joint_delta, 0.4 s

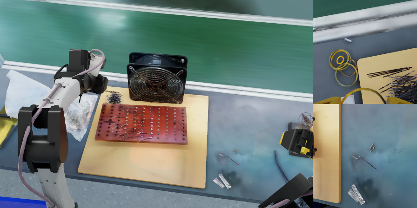R joints -49 99 96 -90 -40 -42, 279 -385 226, 47 46 -76, 0 -86 -52, 94. L joints 6 113 84 -23 9 13, 512 261 106, 62 -9 -78, -17 -98 -3, 31. Camera -116 -44 968, 54 7 -84, 13 -99 0

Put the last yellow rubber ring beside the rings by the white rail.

L519639643476493486493
